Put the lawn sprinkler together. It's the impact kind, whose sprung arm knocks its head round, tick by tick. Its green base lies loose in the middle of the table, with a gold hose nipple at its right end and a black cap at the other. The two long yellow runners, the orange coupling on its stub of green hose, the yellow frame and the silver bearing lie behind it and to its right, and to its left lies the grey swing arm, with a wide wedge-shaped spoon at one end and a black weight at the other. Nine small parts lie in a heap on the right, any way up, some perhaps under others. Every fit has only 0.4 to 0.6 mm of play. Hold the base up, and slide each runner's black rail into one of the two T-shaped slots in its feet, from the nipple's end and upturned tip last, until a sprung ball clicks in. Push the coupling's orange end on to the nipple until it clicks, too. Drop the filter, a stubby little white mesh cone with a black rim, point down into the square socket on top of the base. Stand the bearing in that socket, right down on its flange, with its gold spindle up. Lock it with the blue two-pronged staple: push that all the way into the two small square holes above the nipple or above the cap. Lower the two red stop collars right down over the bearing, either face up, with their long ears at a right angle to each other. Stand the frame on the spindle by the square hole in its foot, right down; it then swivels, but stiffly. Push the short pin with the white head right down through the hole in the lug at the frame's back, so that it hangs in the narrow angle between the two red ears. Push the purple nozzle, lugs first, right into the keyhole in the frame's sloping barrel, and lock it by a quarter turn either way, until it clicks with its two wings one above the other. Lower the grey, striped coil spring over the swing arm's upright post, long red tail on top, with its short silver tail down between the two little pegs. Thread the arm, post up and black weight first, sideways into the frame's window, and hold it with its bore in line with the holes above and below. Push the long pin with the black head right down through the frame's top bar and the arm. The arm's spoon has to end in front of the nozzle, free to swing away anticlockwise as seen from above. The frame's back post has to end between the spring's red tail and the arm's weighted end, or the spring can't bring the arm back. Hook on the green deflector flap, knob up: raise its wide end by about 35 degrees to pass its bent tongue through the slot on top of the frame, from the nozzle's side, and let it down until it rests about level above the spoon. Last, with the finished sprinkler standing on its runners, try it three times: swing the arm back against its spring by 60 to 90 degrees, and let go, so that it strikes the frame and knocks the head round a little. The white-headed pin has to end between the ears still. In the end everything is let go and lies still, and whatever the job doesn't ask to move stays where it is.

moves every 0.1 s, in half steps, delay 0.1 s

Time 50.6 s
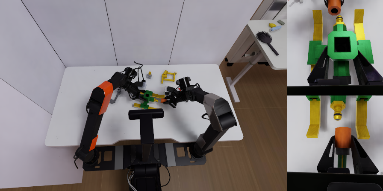C561 R537713359435574517528503596028 L513712364577560477472499404040

R488506495
R496506497
R497506499
R499504498
R498504496
R498504496
